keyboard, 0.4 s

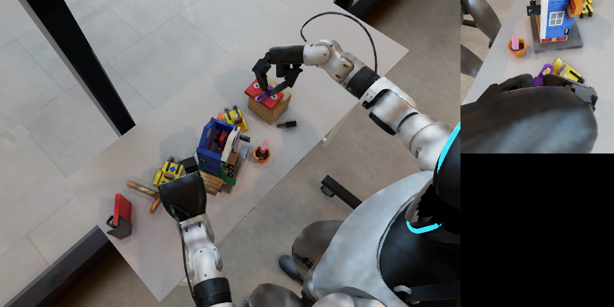R 96 602 439, -34 71 -62, -87 1 48, 12, tips -19 80 126, -19 97 121, -51 43 53. L -81 621 215, 1 82 57, -7 -57 82, 25, tips 20 64 126, 15 90 124, 47 33 51. Camera 719, 0 91 41, 100 0 0

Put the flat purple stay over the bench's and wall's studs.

R> d2 r8 s6 i3 l1 x12 L> z6
